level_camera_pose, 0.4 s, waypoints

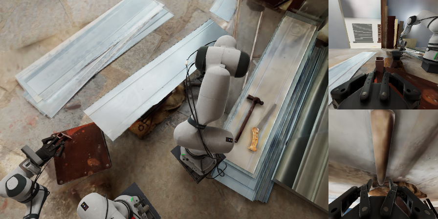R 250 1296 661, -59 81 1, -4 -1 -100, 60. L -542 1053 208, 62 17 77, 78 0 -63, 25. Camera 1343, 0 94 33, 100 0 0
R562824415441581501496499400060 L365763302562517577578500437025

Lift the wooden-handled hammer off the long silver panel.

R561827415441581502496499400060 L364765302562516577578500437000
